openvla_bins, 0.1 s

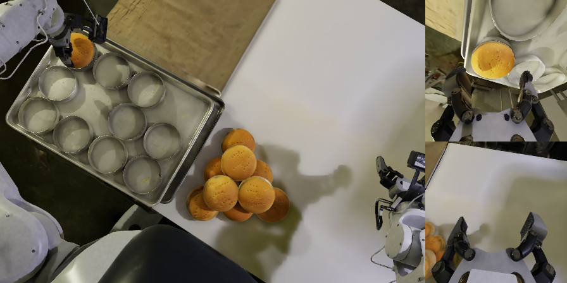R 477 57 979, 23 -68 70, 96 29 -3, 119. L -397 -268 1105, 0 15 99, -3 99 -15, 100. Camera 1155, 0 -15 -99

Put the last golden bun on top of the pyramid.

128 128 128 128 128 128 255 127 127 128 128 128 128 212
